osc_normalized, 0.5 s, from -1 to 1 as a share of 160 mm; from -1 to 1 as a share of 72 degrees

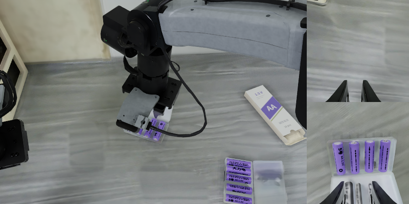R 297 33 70, 4 6 -100, 43 90 7, 28. L 187 280 126, 44 7 -90, 18 -98 2, 17. Camera -59 37 551, 62 -2 -79, -6 -100 -2

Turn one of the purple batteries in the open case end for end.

[0.010, 0.034, -0.075, -0.003, 0.002, 0.001, 0.45, 0.000, 0.000, -0.001, 0.000, 0.000, 0.000, 0.63]
